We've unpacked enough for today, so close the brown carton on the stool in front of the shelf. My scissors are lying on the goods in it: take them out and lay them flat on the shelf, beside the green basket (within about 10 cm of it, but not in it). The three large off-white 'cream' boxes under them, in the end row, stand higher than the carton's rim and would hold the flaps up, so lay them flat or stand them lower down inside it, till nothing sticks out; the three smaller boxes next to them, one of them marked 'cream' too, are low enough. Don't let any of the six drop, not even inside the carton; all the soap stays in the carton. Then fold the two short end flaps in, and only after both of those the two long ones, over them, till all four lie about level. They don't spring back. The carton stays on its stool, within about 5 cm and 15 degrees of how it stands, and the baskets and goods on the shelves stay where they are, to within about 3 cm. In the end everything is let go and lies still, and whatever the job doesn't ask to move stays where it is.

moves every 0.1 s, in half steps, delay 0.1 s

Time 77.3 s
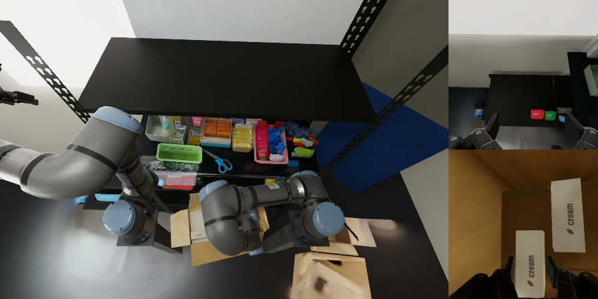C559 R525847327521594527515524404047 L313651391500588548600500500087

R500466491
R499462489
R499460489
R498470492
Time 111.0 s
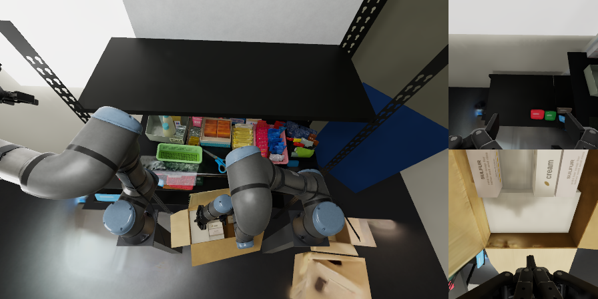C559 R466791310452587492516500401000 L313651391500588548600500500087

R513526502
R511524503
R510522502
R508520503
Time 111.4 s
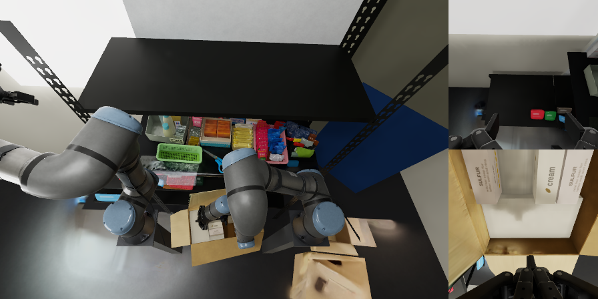C559 R468794310452587492516500401000 L313651391500588548600500500087

R505518502
R505516502
R505514502
R505512502
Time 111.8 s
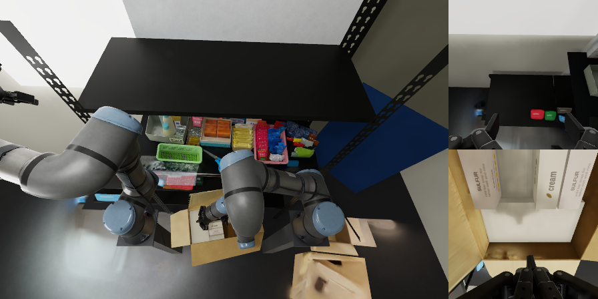C559 R468796311452587492516500401000 L313651391500588548600500500087

R503510501
R503510501
R503510501
R503510501
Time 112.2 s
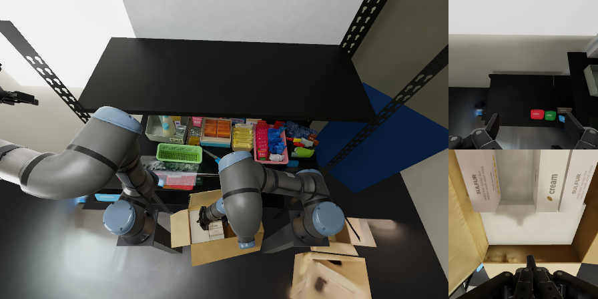C559 R469798311452587492516500401000 L313651391500588548600500500087

R503508501
R503508501
R503508501
R503508501
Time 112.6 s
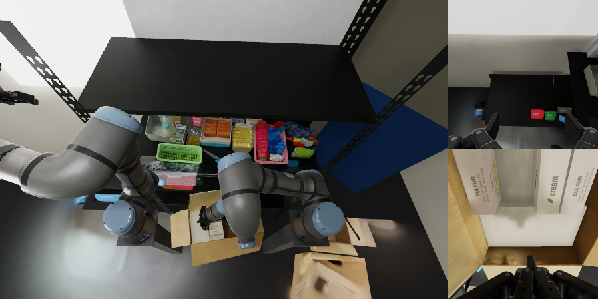C559 R469798311452587492516500401000 L313651391500588548600500500087

R503508501
R503508501
R503508501
R503508501
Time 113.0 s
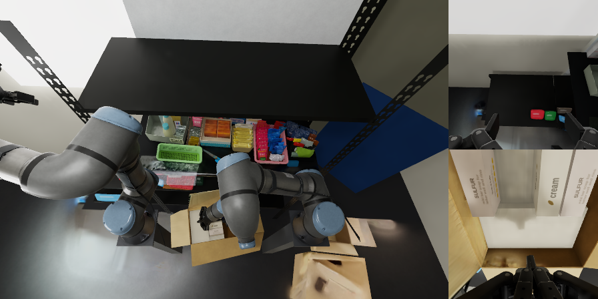C559 R469800311452587492516500401000 L313651391500588548600500500087

R503506501
R503504501
hold
hold
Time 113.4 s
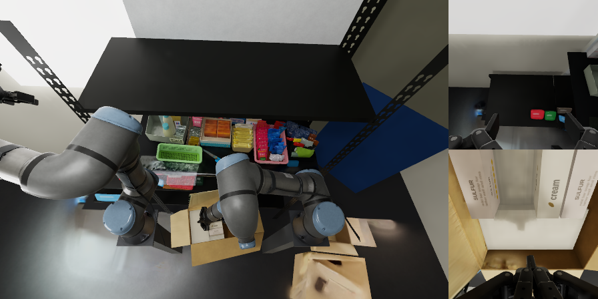C559 R470800311452587492516500401000 L313651391500588548600500500087

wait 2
R503508501
R503514501
R503520501
R503520501
R502516499
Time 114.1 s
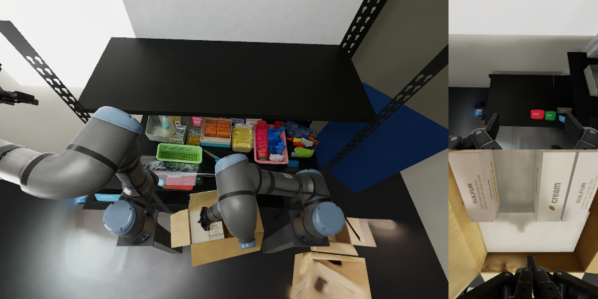C559 R470802311452587492516500401000 L313651391500588548600500500087

R500510500
R500506500
hold
R500488500
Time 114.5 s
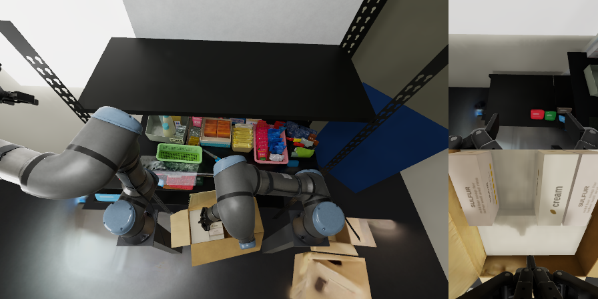C559 R470803311452587492516500401000 L313651391500588548600500500087

R500476500
R500464500
R500456500
R500464500
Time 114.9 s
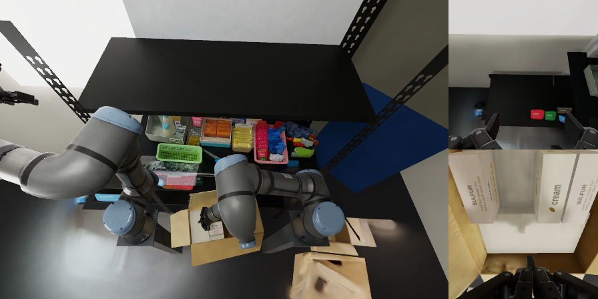C559 R470801311452587492516500401000 L313651391500588548600500500087

R500474500
R500484500
R500490500
R500494500
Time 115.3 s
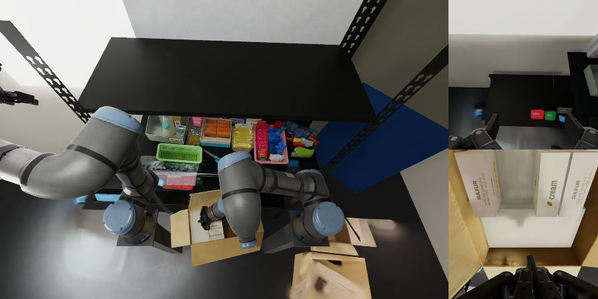C559 R470797311452587492516500401000 L313651391500588548600500500087

hold
hold
hold
hold
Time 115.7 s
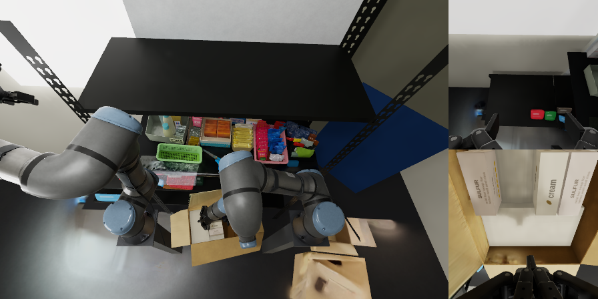C559 R470797311452587492516500401000 L313651391500588548600500500087

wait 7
R496502497
R487506493503502496500
R475512486507506492500
R458516477512508485500
R443514464518510482500
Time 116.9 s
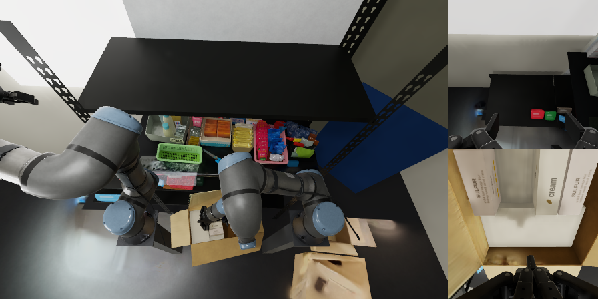C559 R468798310454589494515501401000 L313651391500588548600500500087

R431510455523512479500
R421502444529512478500
R418490434534512478500
R416476426536512479500
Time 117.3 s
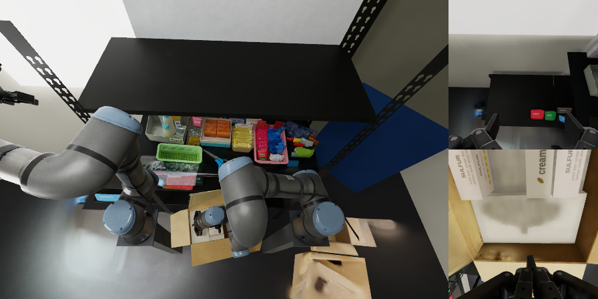C559 R459800304463593508510512401000 L313651391500588548600500500087

R419462423538510482500
R424448420539508484500
R434438422538506487500
R443434426534506491500
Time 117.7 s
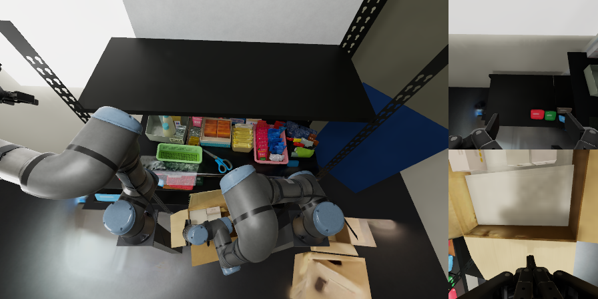C559 R451796296470593522508525404000 L313651391500588548600500500087

R455438435529504494500
R468450451521502498500
R479466468515502499500
R488478481509500500500
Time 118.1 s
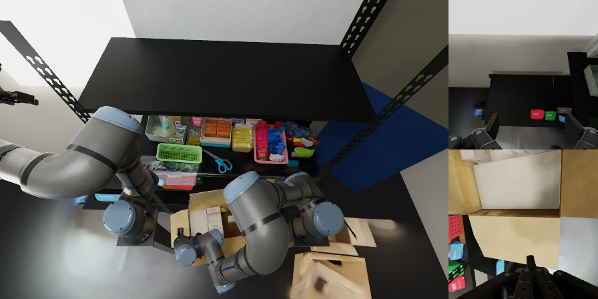C559 R445789288473590533507536407000 L313651391500588548600500500087

R493488490
R497492495
R498494496
R499496498
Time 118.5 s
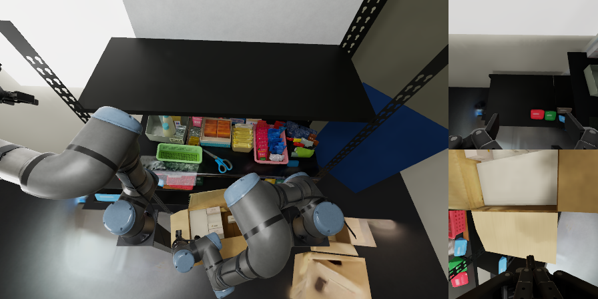C559 R445788287473590535507538408000 L313651391500588548600500500087

R499496498
hold
hold
hold
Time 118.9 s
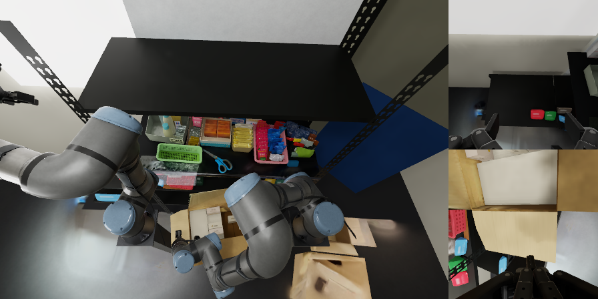C559 R445788287473590535507538408000 L313651391500588548600500500087

hold
R499504498501502497500
R497512495504502495500
R494522489510506493500
R491534482516508487500
R488544477525510483500
R487550471532512479500
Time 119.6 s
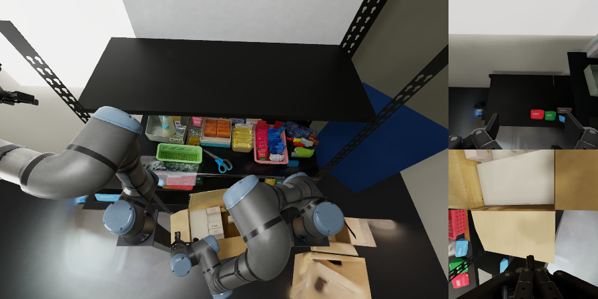C559 R444790286477589539506542409000 L313651391500588548600500500087

R486550464538512478500
R487548462543512480500
R485542458546510480500
R487536457547508482500
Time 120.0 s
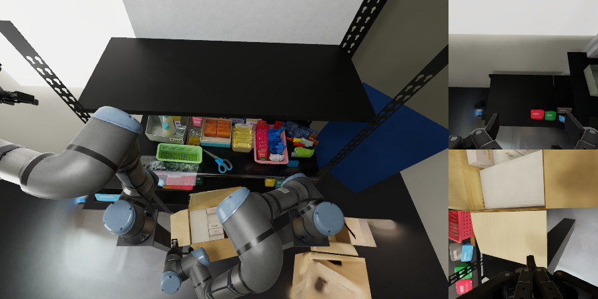C559 R442796281487583554506555417000 L313651391500588548600500500087

R487528457546506485500
R488520459544504486500
R489512463539502489500
R492508468534500491500
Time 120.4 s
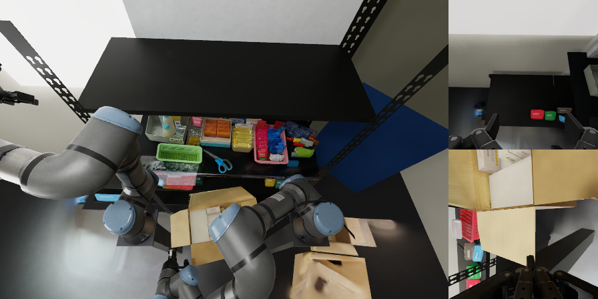C559 R440799276494572569508569428000 L313651391500588548600500500087

R494506476526498493500
R497504486516498496500
R498504492510498497500
R501504497
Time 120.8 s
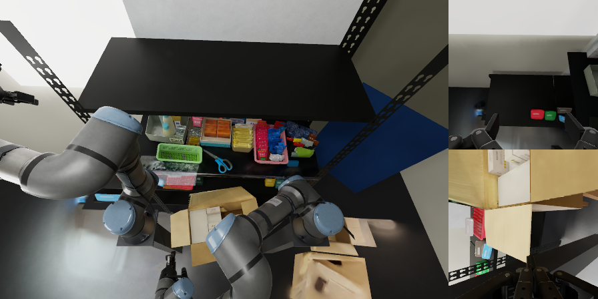C559 R439799273495565576510576435000 L313651391500588548600500500087

R502504499
R503504501
R501504502
hold
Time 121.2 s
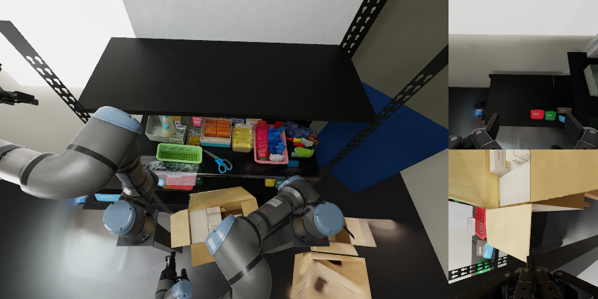C559 R439799273495564576510577436000 L313651391500588548600500500087

hold
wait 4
R499510503
R499522507
R499526507
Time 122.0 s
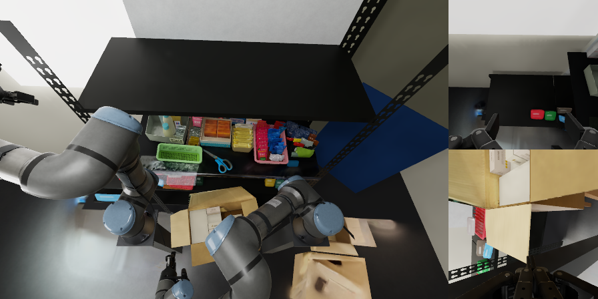C559 R439800273495564576511576436000 L313651391500588548600500500087

R498532510
R498536513
R498532513
R497532520
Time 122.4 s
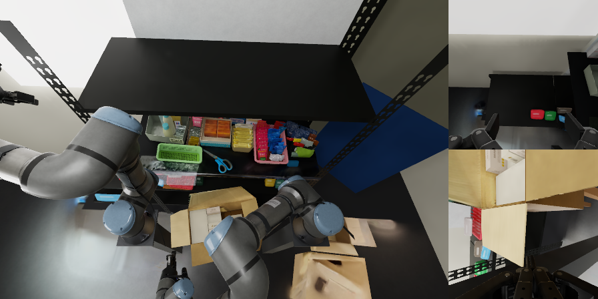C559 R439804274495564576511576436000 L313651391500588548600500500087

R497532524
R497526524
R499528528
R498528530
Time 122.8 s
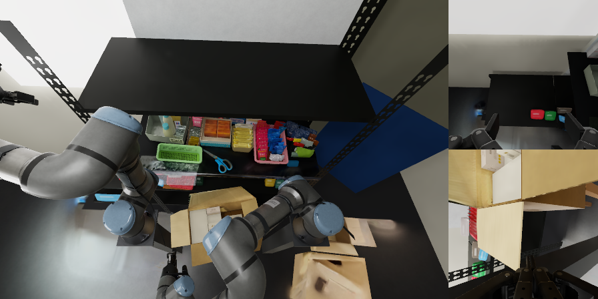C559 R438808277495564576510576436000 L313651391500588548600500500087

R499524528
R500520530
R500516530
R500500522
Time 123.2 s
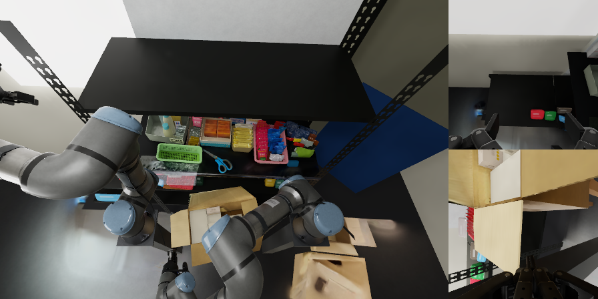C559 R438810280495564576510576436000 L313651391500588548600500500087

R501484515
R501478511
R500466504
R499458503
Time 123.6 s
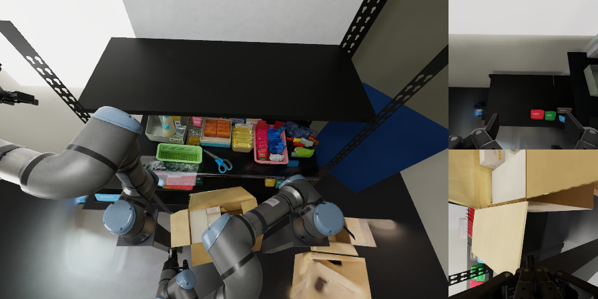C559 R438809282495564576511576436000 L313651391500588548600500500087

R498462501
R500458500
R503456501
R503460501
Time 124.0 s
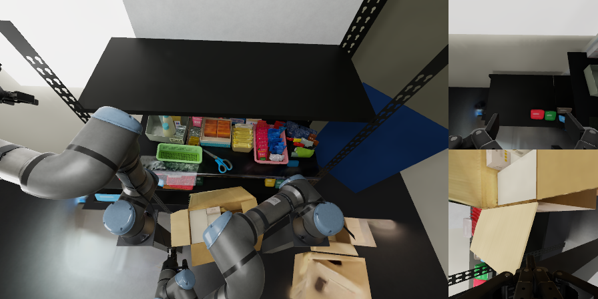C559 R438804283495564576511576436000 L313651391500588548600500500087

R507458501
R510458502
R510462502
R513462500
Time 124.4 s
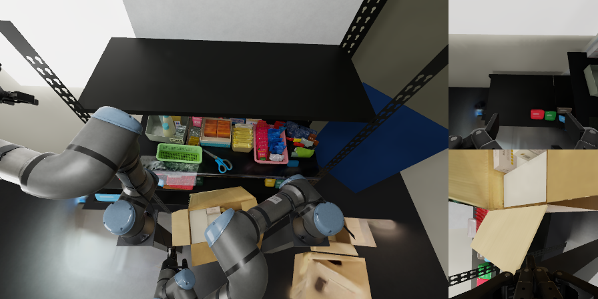C559 R439799283495564576511576436000 L313651391500588548600500500087

R518460500
R516466501
R521464501
R523464501
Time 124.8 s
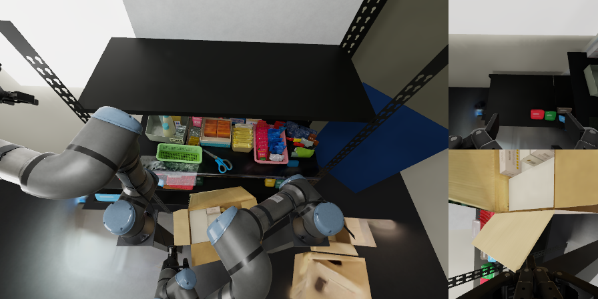C559 R441796283495564576511576436000 L313651391500588548600500500087

R523468501
R526468502
R529468503
R526472502
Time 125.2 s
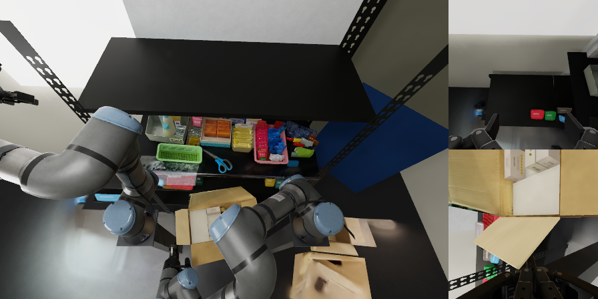C559 R444792284495564577511577436000 L313651391500588548600500500087

R530472502
R533474503
R530478502
R533480503498500501500
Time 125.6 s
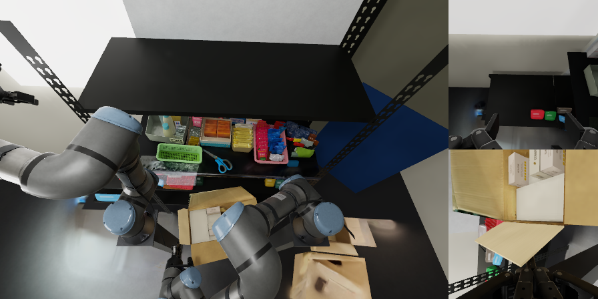C559 R448789284495564577511577437000 L313651391500588548600500500087

R536480504
R533484503496500502500
R535486507494500501500
R539488509491500500500
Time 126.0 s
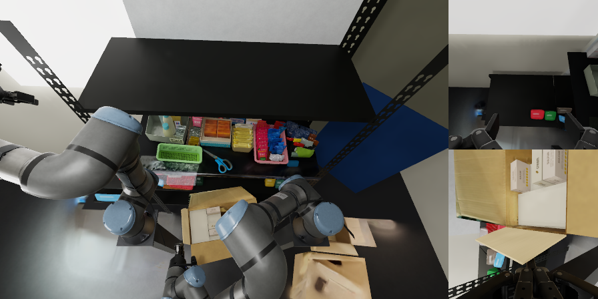C559 R451787285495565576510576436000 L313651391500588548600500500087

R533490507493500499500
R535492511491498500500
R538494512488498499500
R533496512488498499500
